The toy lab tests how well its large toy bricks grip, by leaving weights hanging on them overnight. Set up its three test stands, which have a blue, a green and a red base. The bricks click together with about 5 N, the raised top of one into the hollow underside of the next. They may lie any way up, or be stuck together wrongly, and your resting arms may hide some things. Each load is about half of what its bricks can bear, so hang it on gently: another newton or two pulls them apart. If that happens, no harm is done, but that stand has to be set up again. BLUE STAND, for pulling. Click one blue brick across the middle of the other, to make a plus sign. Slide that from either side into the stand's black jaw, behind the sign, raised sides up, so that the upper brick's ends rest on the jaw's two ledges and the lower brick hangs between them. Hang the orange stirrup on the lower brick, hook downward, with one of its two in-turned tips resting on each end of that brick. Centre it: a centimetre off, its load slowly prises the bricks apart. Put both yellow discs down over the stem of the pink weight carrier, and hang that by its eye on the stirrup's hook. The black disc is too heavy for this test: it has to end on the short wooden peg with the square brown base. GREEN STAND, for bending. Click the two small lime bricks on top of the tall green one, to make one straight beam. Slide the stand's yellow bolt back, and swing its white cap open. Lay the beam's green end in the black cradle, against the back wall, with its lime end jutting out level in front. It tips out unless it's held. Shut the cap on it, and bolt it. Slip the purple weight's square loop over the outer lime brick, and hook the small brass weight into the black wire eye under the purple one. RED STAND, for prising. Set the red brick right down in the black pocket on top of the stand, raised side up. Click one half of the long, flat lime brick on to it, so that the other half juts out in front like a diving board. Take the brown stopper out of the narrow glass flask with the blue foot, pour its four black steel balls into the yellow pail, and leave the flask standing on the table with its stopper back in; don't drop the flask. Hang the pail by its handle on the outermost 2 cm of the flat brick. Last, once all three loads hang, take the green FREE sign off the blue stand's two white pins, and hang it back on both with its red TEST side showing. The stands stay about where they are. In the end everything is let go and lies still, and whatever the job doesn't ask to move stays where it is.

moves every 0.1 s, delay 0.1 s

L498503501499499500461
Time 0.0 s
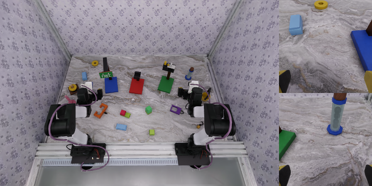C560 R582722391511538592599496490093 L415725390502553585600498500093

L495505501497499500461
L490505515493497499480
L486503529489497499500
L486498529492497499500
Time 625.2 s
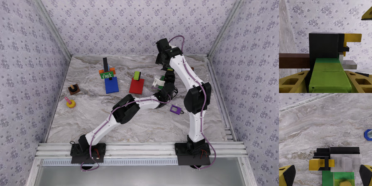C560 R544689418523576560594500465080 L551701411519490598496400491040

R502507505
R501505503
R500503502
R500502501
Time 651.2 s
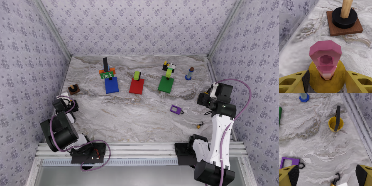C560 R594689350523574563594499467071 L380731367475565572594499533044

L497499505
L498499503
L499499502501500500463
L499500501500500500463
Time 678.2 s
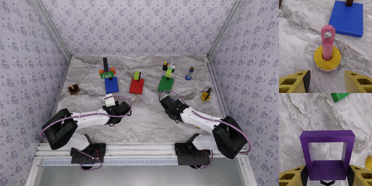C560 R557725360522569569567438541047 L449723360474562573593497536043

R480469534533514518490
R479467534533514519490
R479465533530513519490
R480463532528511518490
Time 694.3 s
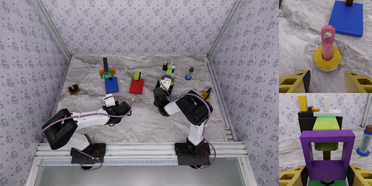C560 R544708398537504593593500463047 L449723360474562573593497536043

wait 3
R501499502
R502499505499499500490
R502499507499498500490
R503499508499497499490
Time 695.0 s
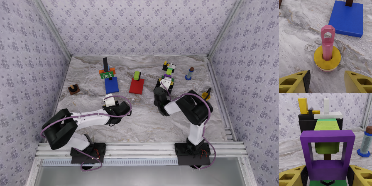C560 R544707400537503593593502463047 L449723360474562573593497536043

R501501505499497499490
R499501503
R498500501
hold
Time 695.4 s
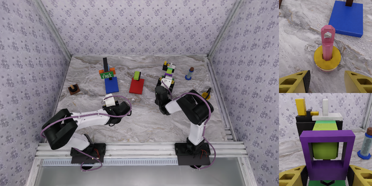C560 R545707401535504593593501465047 L449723360474562573593497536043

hold
hold
hold
R499500501
R499500501500499500490
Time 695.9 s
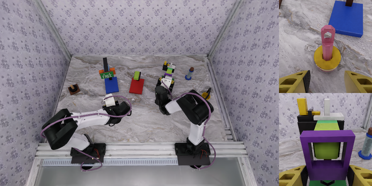C560 R545707401535504594594501465047 L449723360474562573593497536043

hold
hold
hold
hold
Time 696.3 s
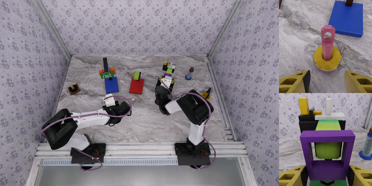C560 R544707401534504594594500466047 L449723360474562573593497536043

R501500502500499500490
R502500504
R502500505499498500490
R502500506
R500500506499497500490
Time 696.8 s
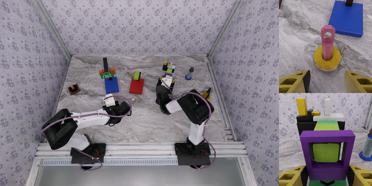C560 R546707402533504594594501467047 L449723360474562573593497536043

R500500506499497500490
R500501506499496500490
R500500506499496500490
R499500504
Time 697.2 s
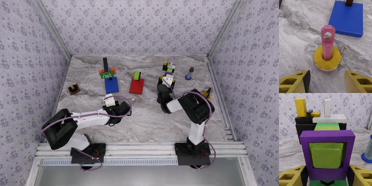C560 R546707404531505595595501469047 L449723360474562573593497536043

R498500502
R498500501
hold
hold
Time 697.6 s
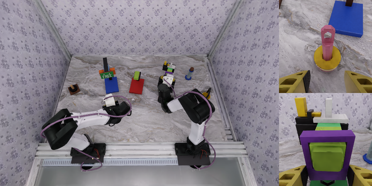C560 R546707405529505596596501471047 L449723360474562573593497536043

hold
R499499501
hold
hold
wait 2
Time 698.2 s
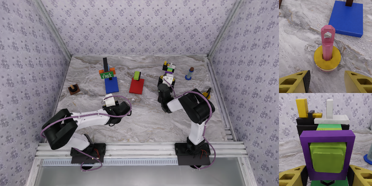C560 R546707405529505596596501471047 L449723360474562573593497536043

R500501500499500499524
R500501500499500499524
R500501499499500499516
R500502499
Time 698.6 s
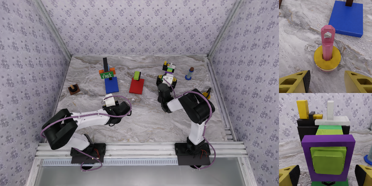C560 R546706405529504596596501471069 L449723360474562573593497536043

R500502499
R501502499
R501503499
R501503499
R501503499
R500502499
R500502499
R501502499
R501502499
R500502499
R500503499
R500502499
R500502499
R501502499
R501502499
R500502499
R500502499
R500503499
R500502499
R500502499
R501502499
R501502499
R500502499
R500502499
R500502499
R501502499
R501502499
R501503499
R500502499
R500502499
R500502499
R501507493498501498500
R501511488497502497500
R498513478496502497500
R497514468496502497500
R496516461495502495500
R499513461495503495500
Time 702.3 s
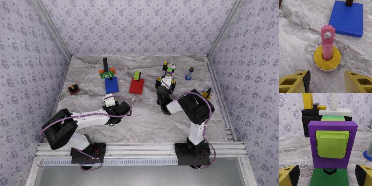C560 R543709401527506596596497473069 L449723360474562573593497536043

R503508466496505498472
R505506469497506500472
R508505473496506500486
R510507474494505499500
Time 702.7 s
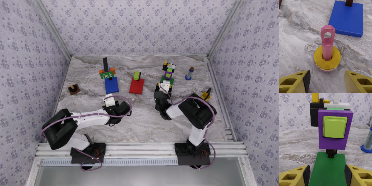C560 R540709392527508596596497473042 L449723360474562573593497536043

R514508475492505498500
R515509475491504497500
R517511474490504496500
R517513472489504494500
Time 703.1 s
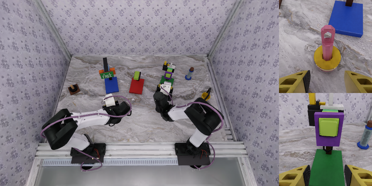C560 R542707387528512595596497473042 L449723360474562573593497536043

R520513469488504493500
R522513466487504493500
R527514462487505492500
R530515460486506491500
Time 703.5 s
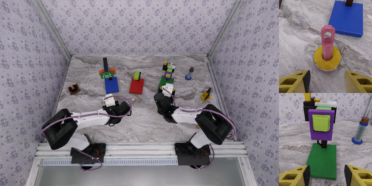C560 R544705381528519594596495473042 L449723360474562573593497536043

R535518457486506490500
R538518456485506489500
R541518456486506488500
R542518456486506487500
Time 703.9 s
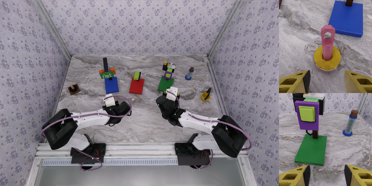C560 R551704371529527592596490472042 L449723360474562573593497536043

R543523459484507487500
R545526461482507488500
R543520466483507489500
R539512470484507491500
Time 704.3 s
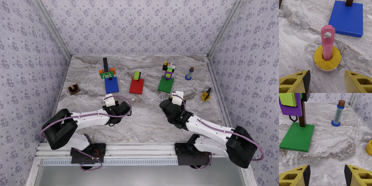C560 R559706362534536587594482471042 L449723360474562573593497536043

R540512470483508491500
R540513470481508490500
R541514470478509489500
R542516469474509488500
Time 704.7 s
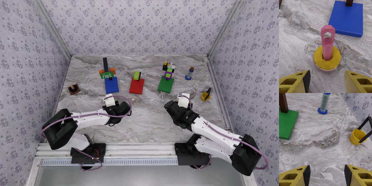C560 R570708355542546578590473467042 L449723360474562573593497536043

R535516473475508490500
R528516476477506492500
R522516478478505492500
R520514480479504493500
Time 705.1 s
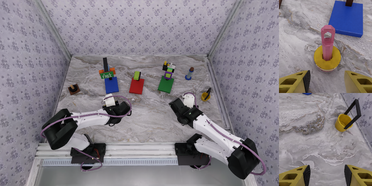C560 R578711350550558565587464466042 L449723360474562573593497536043

R522514480476506495500
R525514479474508497500
R524514477471510500500
R522515475470509502500
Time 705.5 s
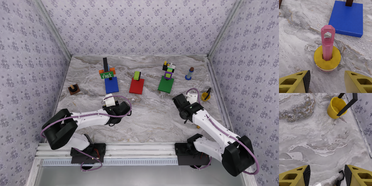C560 R583714348555567550584458465042 L449723360474562573593497536043

R519514473470509505500
R517514470471509507500
R515513469471509509500
R512512467472509511500
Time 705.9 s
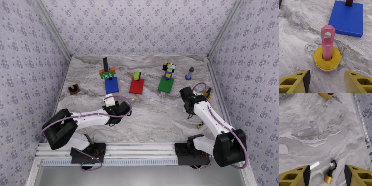C560 R589717345553580526583457463042 L449723360474562573593497536043

R510511467472510513500
R507509466473510515500
R504508466474510517500
R502506466476510519500
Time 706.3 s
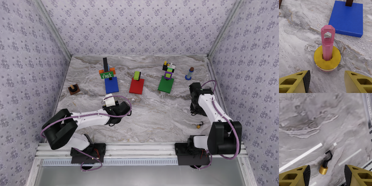C560 R593719341543590504583462459042 L449723360474562573593497536043

R499504466477511520500
R497503467478511522500
R495501468480511523500
R493499469481512524500
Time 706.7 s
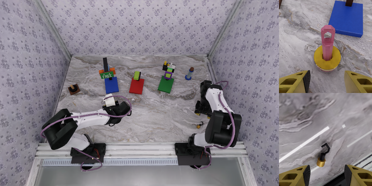C560 R597720337522596485583473450042 L449723360474562574593497536043

R491497471483512526500
R489496472484513527500
R486495474487508521500
R483493477489503514500
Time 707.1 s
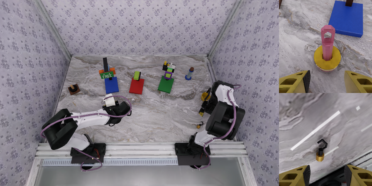C560 R600720335501598478578486439042 L449723360474563573593497536043

R483493477490504515500
R486494478490508519500
R487499479491507516500
R486503480492504512500
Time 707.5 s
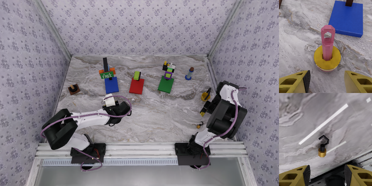C560 R600720334491597479575493434042 L449723360474563573593497536043

R482504480492502511500
R482507479492503512500
R483507478491503511500
R485508482492502509500
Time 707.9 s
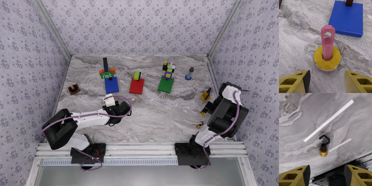C560 R599721333486597480574497432042 L449723360474563573593497536043

R487509486493500507500
R488511488494500506500
R488510487494500505500
R488508486494500506500
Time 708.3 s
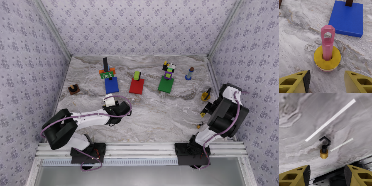C560 R599723334486597482573498432042 L449723360474563573593497536043

R487506485493500506500
R487504485493500506500
R486504484492500506500
R486504483492500506500
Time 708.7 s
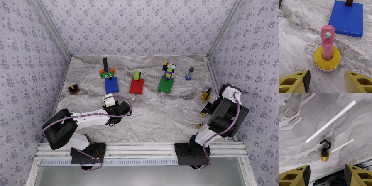C560 R599723334486597483574499432042 L449723360474563573593497536043

R486504483492500506500
R486504483492500506500
R486504483492500506500
R486504483492500506500
R488502485493501506500
R489501487493501505500
R489501487493500505500
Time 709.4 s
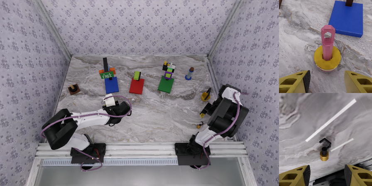C560 R598724333484597481574499432042 L449723360474563573593497536043

R489501487493500505500
R490501487493500505500
R490501487493501505500
R490501487493500505500
R489501487493500505500
R489501487493500505500
R490501487493500505500
R490501487493501505500
R490501487493500505500
R489501487494500505500
R490501487494500505500
R490500487494500505500
R490500487493500505500
R490500487493500505500
R490500487494500505500
R490501487493500505500
R490500487493500505500
R490500487493500505500
R490500487494501505500
R490500487494501505500
R490500487493500505500
R490500487493500505500
R490500487493500505500
R490500487493500505500
R490500487493500505500
R490500487494500504500
R491499488495500504500
R493498491496501503500
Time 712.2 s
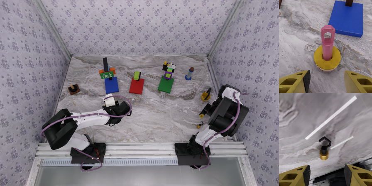C560 R597724332482596478574498432042 L449723360474563573593497536043

R495498494497501502500
R495498494497500502500
R495498495497500502500
R496498494497501502500
R496498495498501502500
R496498495
R496498495
R496498495
R496498495
R496498495
R496498495
R496498495
R496498495
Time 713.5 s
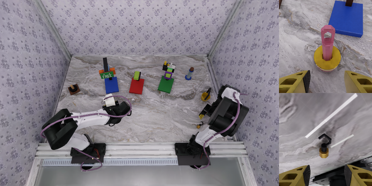C560 R597724331481596478573498432042 L449723360474563574593497536043

R497499496
R498499497
hold
hold
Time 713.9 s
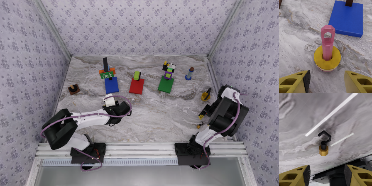C560 R596724330480595476573498432042 L449723360474563573593497536043

hold
R497505498
R494509497500502500500
R494512498
R498510503502503498500
R501510508504502496500
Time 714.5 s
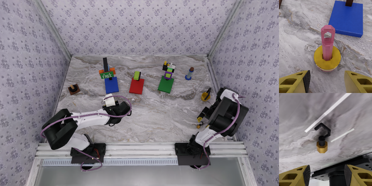C560 R593726327477593472573498432042 L449723360474563573593497536043

R503510510505502496500
R502511510506502496500
R502512510506502496500
R502512510506502496500
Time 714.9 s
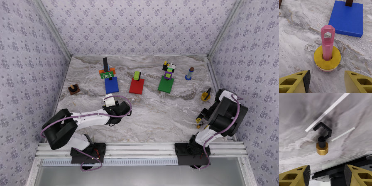C560 R592728326476593472572498431042 L449723360474563573593497536043

R503510511506502496500
R505507512506502495500
R506505512506501495500
R506504512506501496500
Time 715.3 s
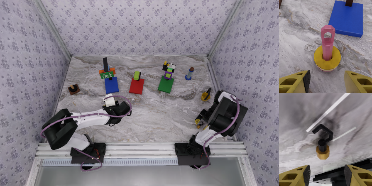C560 R591730325476593473571498430042 L449723360474563573593497536043

R506503511505501496500
R506503511505501496500
R506503511505501496500
R505503511505501496500
R506503511505501496500
R506503511505501496500
R506503511505500496500
R506503511505500496500
R506503511505500496500
R506503511505500496500
R506503511505501496500
R505502510505501496500
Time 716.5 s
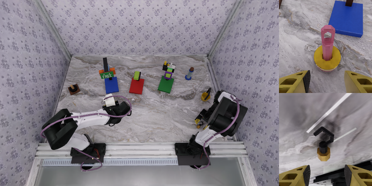C560 R591731326477594474571498429042 L449723360474563573593497536043

R504501507504501497500
R503500506503500498500
R502500505502500498500
R502500505502500498500
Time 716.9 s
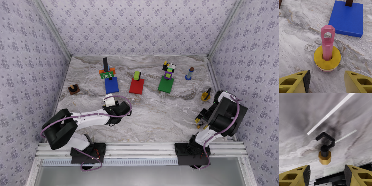C560 R592731327477594475571499429042 L449723360474563573593497536043

R502500505502500498500
R503500504502501498500
R503500504502501498500
R503500504502500498500
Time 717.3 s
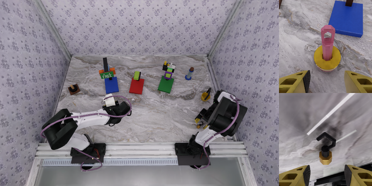C560 R591731327478594475571498429042 L449723360474563573593497536043

R503499504
R502499503
R502499503
R502499503
R503499503
R503499503
R502499503
R502499503
R503499503
R503500503
R503500503
R503500503
R502499502
R502499502
R502499502
R502499502
R502499502
R502500502
R502500502
R502499502
R502499502
R502499501
R502499502
R502499502
R502499501
R502499502
R502499502
R501504501
R500507500502501499500
R499510499
R499508498
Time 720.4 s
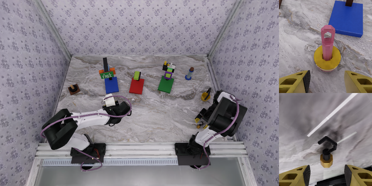C560 R591733327479595477571499429042 L449723360474563573593497536043

R499507500
R499508501
R498509499502501499500
R498510499
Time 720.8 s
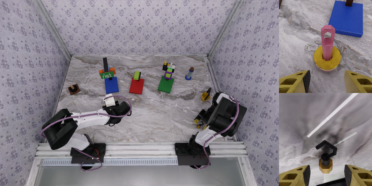C560 R591734327479595478570499429042 L449723360474563573593497536043

R499507500
R500504502
R500502502502501499466
R499501501501501500466
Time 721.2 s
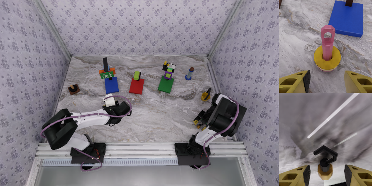C560 R591736327480595478570499429033 L449723360474563573593497536043

R499501501501500500484
R499501500501500500492
R499501500500500500492
R499501500500500500492
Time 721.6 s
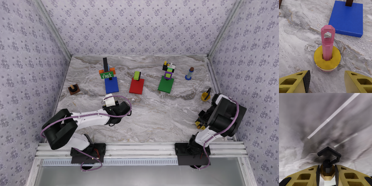C560 R591736327480596479570499429017 L449723360474563573593497536043

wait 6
R501496501 L499503500497501500500
R502492502499500501490 L498506500495501499500
R501480502 L494496494492503499500
R500467501 L489485488490504499500
R498462499 L484476482489505499500
R495462495498499501490 L482473478489505499500
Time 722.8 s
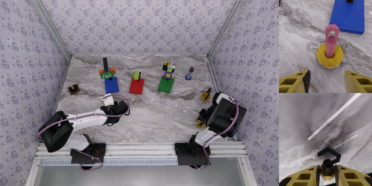C560 R592731329482597482570500429017 L447719358477567571594496534043

R497473489494498500490 L480475474488505500500
R500482487492498498490 L477478471486506501500
R501484487492497496490 L475481469485506501500
R500482489493496494490 L474483468485506501500
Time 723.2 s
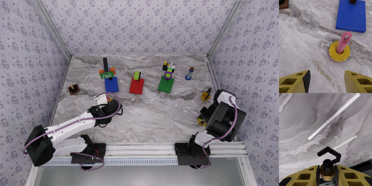C560 R591727328482596480571498430017 L441710351482573566595496530043

R501487490495496494490 L476486468485507501500
R502494491496498495490 L477489470485508500500
R502496490496496492490 L481491475485508499500
R499497489495494489490 L484491479486509498500
